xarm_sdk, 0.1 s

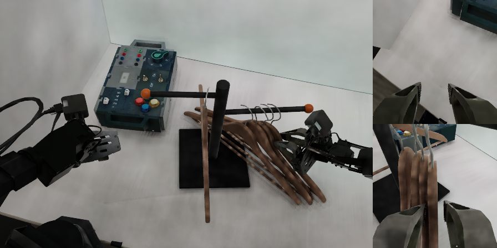R 369 -187 146, 49 71 -51, 82 -57 0, 22. L 214 290 204, 25 29 -92, 47 -87 -15, 39. Camera -88 5 835, 56 8 -82, 14 -99 0
right.set_servo_cartesian([369.0, -186.8, 146.1, -179.6, -59.2, 55.1])
right.set_gripper_position(278)
left.set_servo_cartesian([214.1, 290.3, 204.5, -171.0, -20.8, 24.8])
left.set_gripper_position(491)

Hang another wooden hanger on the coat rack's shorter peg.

right.set_servo_cartesian([368.8, -186.8, 146.1, -179.5, -59.3, 55.0])
right.set_gripper_position(263)
left.set_servo_cartesian([197.4, 327.3, 193.6, -169.4, -17.6, 25.4])
left.set_gripper_position(504)
